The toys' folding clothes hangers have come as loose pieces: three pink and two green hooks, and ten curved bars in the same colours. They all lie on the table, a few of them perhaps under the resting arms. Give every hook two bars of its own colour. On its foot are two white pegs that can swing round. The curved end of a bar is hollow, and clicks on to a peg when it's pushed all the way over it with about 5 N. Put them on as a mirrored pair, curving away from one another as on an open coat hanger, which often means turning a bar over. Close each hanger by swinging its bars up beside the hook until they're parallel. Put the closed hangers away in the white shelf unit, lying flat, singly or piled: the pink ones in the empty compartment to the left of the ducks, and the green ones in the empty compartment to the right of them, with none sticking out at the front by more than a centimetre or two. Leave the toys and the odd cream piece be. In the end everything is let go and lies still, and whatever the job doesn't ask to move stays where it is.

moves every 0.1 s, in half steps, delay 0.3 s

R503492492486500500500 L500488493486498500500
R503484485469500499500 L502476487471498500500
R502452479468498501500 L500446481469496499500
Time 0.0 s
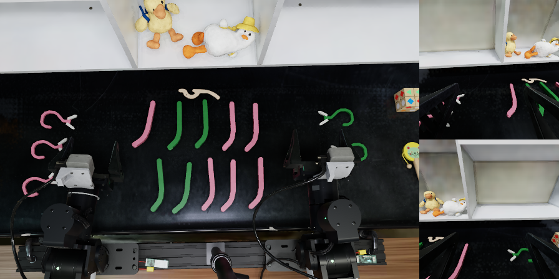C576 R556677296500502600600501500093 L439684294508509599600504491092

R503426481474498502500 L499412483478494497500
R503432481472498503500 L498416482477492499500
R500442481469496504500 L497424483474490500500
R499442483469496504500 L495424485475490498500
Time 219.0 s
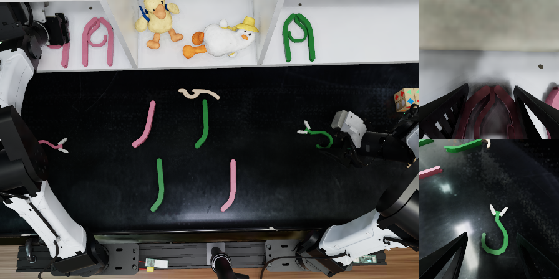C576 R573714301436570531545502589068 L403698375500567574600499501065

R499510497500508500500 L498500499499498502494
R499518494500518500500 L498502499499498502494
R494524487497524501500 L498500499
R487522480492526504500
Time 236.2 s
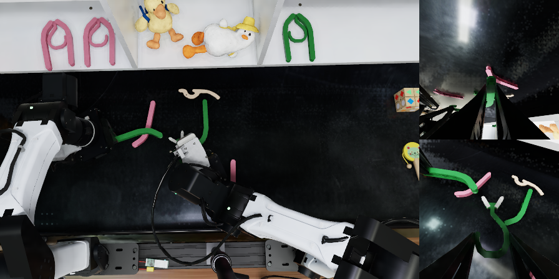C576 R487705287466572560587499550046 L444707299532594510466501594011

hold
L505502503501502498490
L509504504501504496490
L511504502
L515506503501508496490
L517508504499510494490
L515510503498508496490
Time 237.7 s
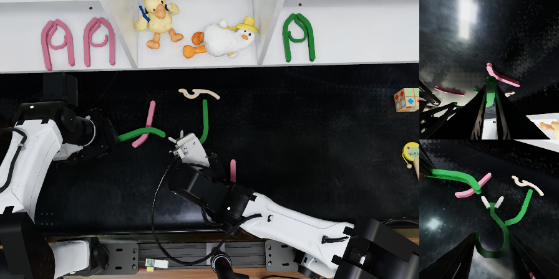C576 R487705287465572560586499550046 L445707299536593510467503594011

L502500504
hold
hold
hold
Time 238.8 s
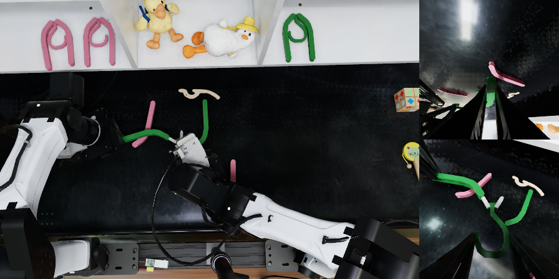C576 R487705287465572560586500550046 L448708299536593508472503596011

R464468500502492516490 L560490463495512478490
R454462501502490518490 L570488455494512472490
R454460501502490518490 L565488456493510471490
R453462498501490520490 L562488457492512473490
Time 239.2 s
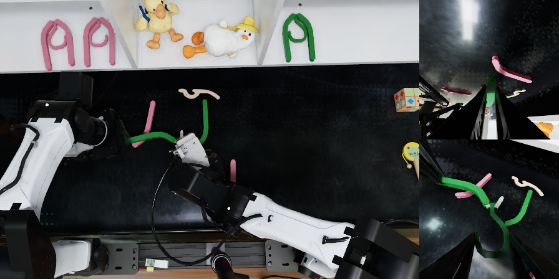C576 R487705287465572561587500550046 L452708298538592506477503597011

R452462497500490519490 L559488457490512472490
R462472496499490516490 L545492465493508478490
R469478496498492513490 L536494471494506484490
R474484495498494511490 L526496474496504488490
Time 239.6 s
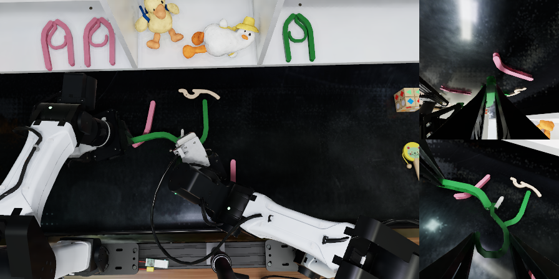C576 R487705288466571562587499549046 L453707298538592508476501597011

R474484495498494511490 L526496474496504488490
R479488496497494508490 L521498478497502491490
R483492496498496506490 L516498479497500493490
R488494497497496505490 L510500481497498498490
R492498495498498503490 L505500484497496501490
R496502495497498501490 L500502486497494501490
R498504496 L495504489498494503490
R498504496 L496504488498494503490
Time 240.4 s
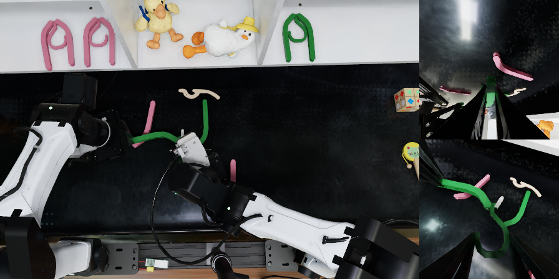C576 R488705288466571562587499549046 L453707298537592508476501597011

R499504494 L496504488498494503490
R497504493 L496504488498494503490
R498504496 L496504488498494503490
R496504495 L496504488498494503490
R496504495 L497504491
R498504496 L497504493
R498504496 L498504496
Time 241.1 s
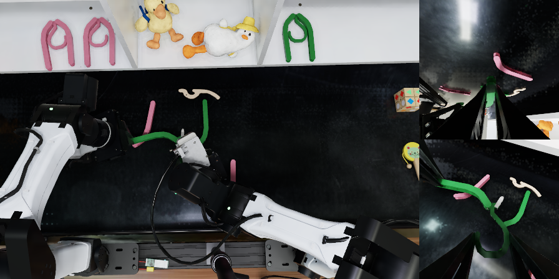C576 R488705288466571562587499549046 L453707298537593509474501597011

R499504497 L498504496
R499504497 L498504496
R499502497
hold
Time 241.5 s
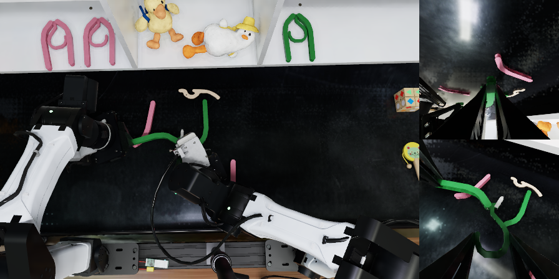C576 R487705288466571561587499550046 L453707297536593509472501596011

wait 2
L497492498500502500530
L494482498500502500530
R503502499 L487466498501502498521
R508502503 L482448502
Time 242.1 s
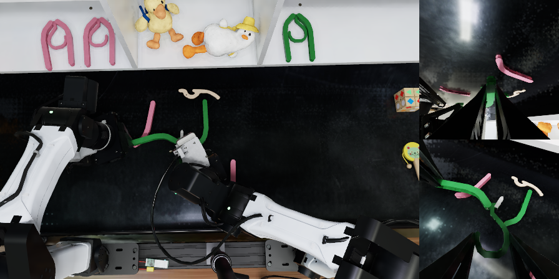C576 R487705287465572560586500550046 L453708296535593509472502596015

R527492503495510508490 L486448517511502498500
R546482504485518519490 L489456528516500498500
R561476502479524529490 L492468523511500498500
R568484499472526532490 L491474521508498498500
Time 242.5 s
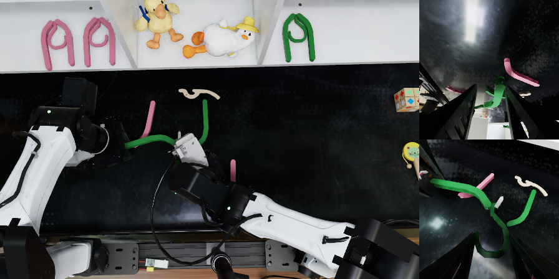C576 R486705287463572559586502551046 L452706293535594503473506596040

R565492495469524532490 L507474529514512504500
R563494491466524533490 L522474536519526510500
R560494489466522533490 L534484536521538516500
R558494488465522535490 L540496531518542519500
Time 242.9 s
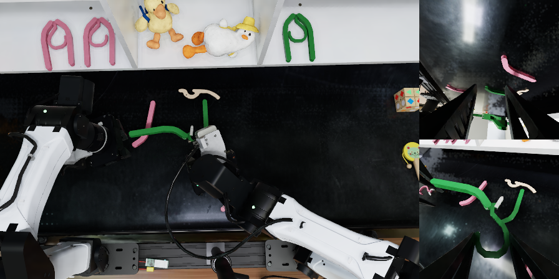C576 R494697288458569558589520541046 L452704294535594505474504597040

R555494489467520536490 L538504532517544521500
R554496487466520537490 L538506532518544524500
R550496485464518536490 L537506534518544524500
R549494484464518536490 L536506536518544524500
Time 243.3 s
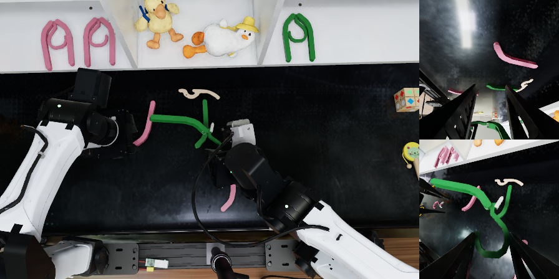C576 R503692289453569555588539527046 L457702297531595508489496599040

R547492483465516539490 L536508536520544525500
R545486486466516540490 L538508537520546525500
R542482487468514541490 L538508537520546525500
R539476488468514541490 L537508539520546525500
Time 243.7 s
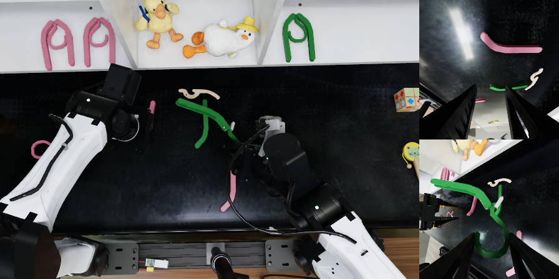C576 R514688290447566553580559506046 L465704300522597509517488598040

R533468490471514543490 L538508537520546525500
R528458494475514546490 L538510537520546525500
R521456497479514546490 L538510537520546525500
R517460497479514546490 L539510535520546525500
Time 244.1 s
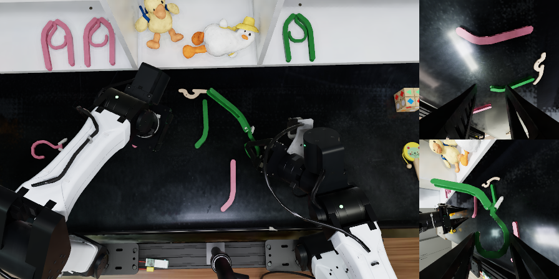C576 R525686289442565550567572484046 L472706304514598513541483590040

R511466498478514545490 L541510536520546525500
R508470498475516546490 L541510536520548525500
R506472499475516546490 L540510538518548527500
R506476499473518545490 L538510537518548527500
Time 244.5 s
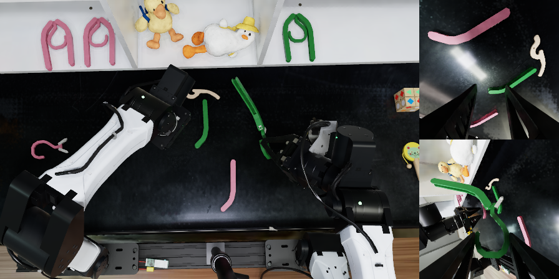C576 R531682289436558550548582469046 L479708307507598518563482576040

R506478499471518543490 L536510536521548526500
R508482498473518542490 L533510534521548526500
R508486498479512532490 L526508529520548528500
R509488497486506522490 L522508529518548527500
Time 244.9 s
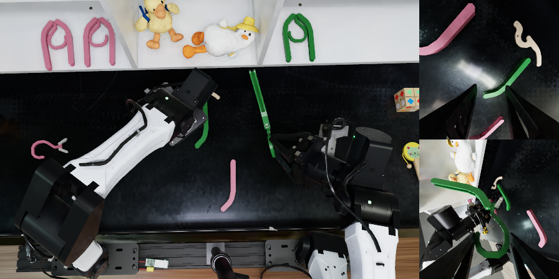C576 R533678289431549552528585456046 L486711311502597525581484557040

R504490498490502515490 L518506527518548527500
R503488502496500509490 L516506523517548528500
R501488503498498506490 L512510518516546530500
R501490503 L508516513515542529500
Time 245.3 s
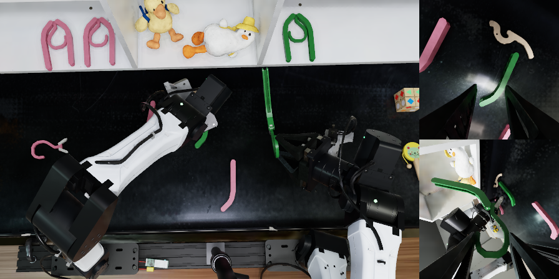C576 R535677288428545553513583446046 L491712314499594534593488535040

R501492503 L503522509509530523500
R501492503 L498530503502518518500
R502494501 L494528501500510514500
R502496501 L496524499500506512500
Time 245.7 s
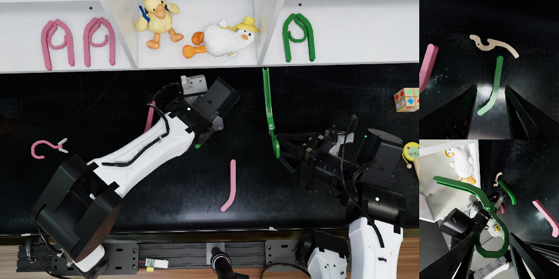C576 R535677288427545552512583445046 L494711317500590543599493515040

L496518499499504509500
L496518499499502509500
L496518499497502508500
L496516499498502506500
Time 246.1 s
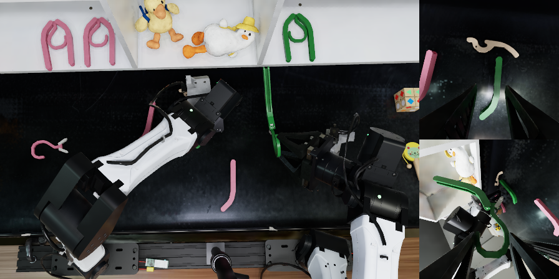C576 R535676289426544552510583445046 L495712318498589545600498508040

L497512498
L498504499
L498504499
L498504499
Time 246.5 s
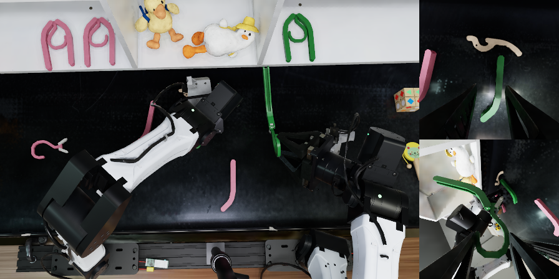C576 R535676289426543552511583445046 L494714318497590544600500508040

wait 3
L508512503500502500500
L517520507500506500500
L518526505499506502500
L516522505499506502500
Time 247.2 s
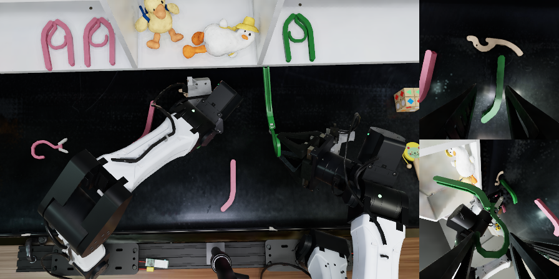C576 R535676289426543552511583445046 L494715318496590544600501507040

L514512507
L512508510
L511500509
L511502509
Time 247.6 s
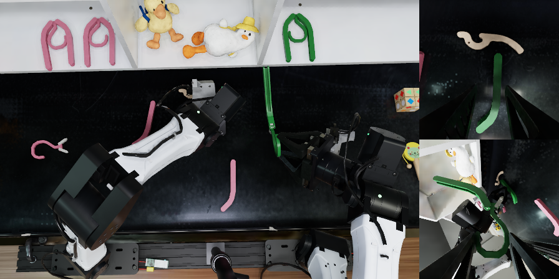C576 R535676289426543552511583445046 L496720318496590543600502504040

L512502510
L514506512
L514506512
L512500510
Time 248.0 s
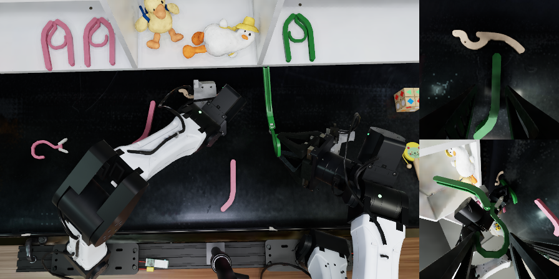C576 R535676289426543552511583445046 L497722319496590543600503504040

L512492510
L511492509
L511492509
L511492509
